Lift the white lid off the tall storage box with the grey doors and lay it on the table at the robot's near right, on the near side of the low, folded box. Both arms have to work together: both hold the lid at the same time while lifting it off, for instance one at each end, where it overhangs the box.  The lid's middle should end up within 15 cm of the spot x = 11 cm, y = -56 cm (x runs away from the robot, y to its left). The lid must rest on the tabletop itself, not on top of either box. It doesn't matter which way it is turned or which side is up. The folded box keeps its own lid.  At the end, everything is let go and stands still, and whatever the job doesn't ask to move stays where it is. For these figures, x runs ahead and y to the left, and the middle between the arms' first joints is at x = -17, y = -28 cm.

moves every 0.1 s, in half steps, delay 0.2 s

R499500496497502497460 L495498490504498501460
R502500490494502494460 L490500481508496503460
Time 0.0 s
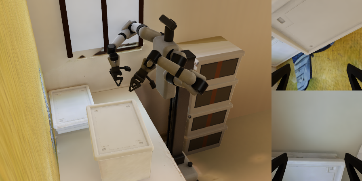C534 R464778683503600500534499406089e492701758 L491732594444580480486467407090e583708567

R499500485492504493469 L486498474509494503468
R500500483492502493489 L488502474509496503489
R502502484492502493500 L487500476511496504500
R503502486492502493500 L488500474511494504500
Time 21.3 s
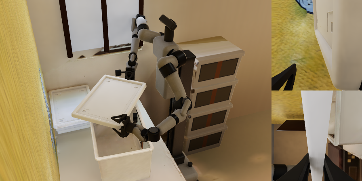C534 R485759660486499401500600499020e506689763 L464758550412510546508599495071e565745575

R501500520499510502490 L476494519501508503500
R501500520499510502490 L475492521499510502500
R502498518497510501490 L475492521499508502500
R502498518497510501490 L475492521499508502500
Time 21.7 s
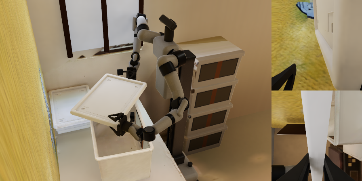C534 R487759662480499402500600499020e507687763 L459758554414510551508600494071e561744574

R501500520499510502490 L475496521501508503500
R502500518499510502490 L475494521501510503500
R502498518499510502490 L475492521501508503500
R503498520497512501490e517486495 L475492521499508502500
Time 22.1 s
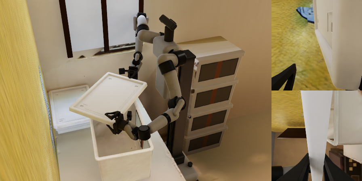C534 R488759664475499403500600499020e509685763 L455757557417510555507600494071e556743574

R504498525499514502490 L475494523499508502500
R497498525500514506490 L475496523500508500500
R489496526499516508490 L475490523501508503500
R502498530497518501490 L478490520501508503500
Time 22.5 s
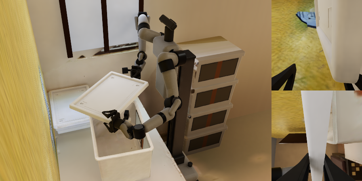C534 R489759667467498406500600498020e511684763 L450757561420510559507599493071e551742574

R504500536499520502490 L482494519501506503500
R499500532501518503490 L488498515
R495502532501518504490 L493498508
R494502534501522504490 L496498505
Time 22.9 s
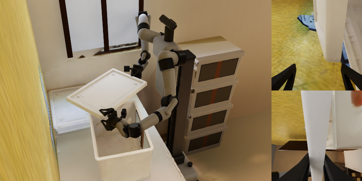C534 R491759672456498410500600498020e512683763 L447756564422509562506600492071e547741575

R494504538501524504490 L496498505
R498504529501516503490 L499498504
R496506528502516505490
R497506533502520507490
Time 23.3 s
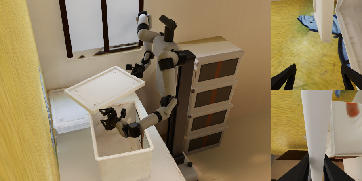C534 R490760677444498417499600499020e512684763 L447756564422509562506600492071e546741575

R497510537502524507490
R500510530502518505490
R504514525504514506490
R510520525505514508490
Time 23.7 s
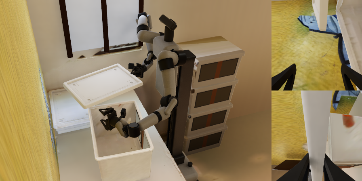C534 R489761682433497426496600500020e512687764 L447756564422509562506600492071e546741575

R513524524505516508490
R515526524506516506490
R512518519504510506490
R512520515504506506490
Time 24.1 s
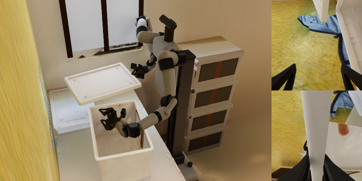C534 R491765686425498434493600505020e511695764 L447756564422509562506600492071e546741575

R509524510505504508490
R509530510505502508490
R507528509505502508490
R507526511505502508490
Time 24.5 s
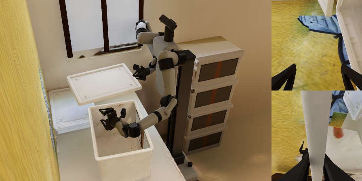C534 R493770688422498437491599508020e510702764 L447756564422509562506600493071e546741575

R507526511505502508490
R507526509504502508490
R507526509504504508490
R509526510504502508490e519538507
